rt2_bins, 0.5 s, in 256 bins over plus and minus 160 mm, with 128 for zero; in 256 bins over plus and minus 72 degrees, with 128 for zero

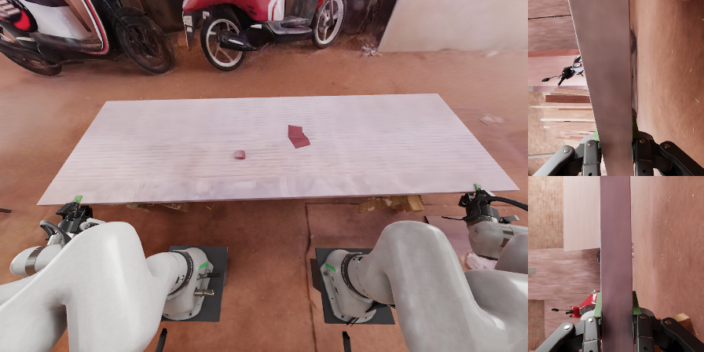R 364 -1067 -14, 93 -37 1, 0 -3 -100, 32. L 279 914 -14, 98 19 -1, -2 5 -100, 32. Camera 65 12 694, 45 0 -89, 1 -100 0

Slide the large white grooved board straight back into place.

0 119 131 128 128 128 127 254 132 133 128 127 128 128 255
